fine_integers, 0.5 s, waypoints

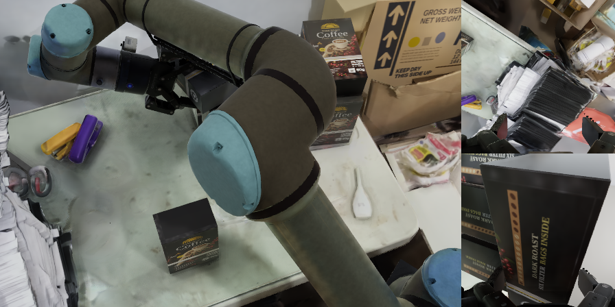R 556 -296 182, -73 -60 -34, -11 -38 92, 88. L 374 271 428, 51 0 -86, -1 100 -1, 88. Camera 137 195 1007, 30 -41 -86, -81 -59 0
55579,-29553,18156,18837,-6411,-7377,8760,37387,27141,42793,-167,26036,-82,8757

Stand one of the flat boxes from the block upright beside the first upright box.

55050,-30473,20428,18793,-6489,-7482,8743,37387,27141,42794,-167,26036,-83,8760
